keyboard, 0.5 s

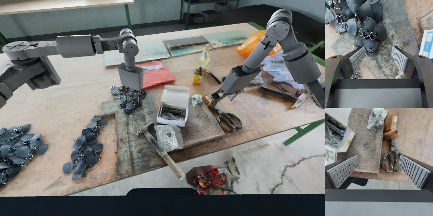R 262 467 424, -7 98 16, 92 0 38, 81. L -148 527 495, -9 99 5, 95 11 -30, 60. Base. Head 0 50. Camera 621, 0 77 64, 100 0 0

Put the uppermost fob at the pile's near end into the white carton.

L> a15 f10 w3 k1 q7 z6
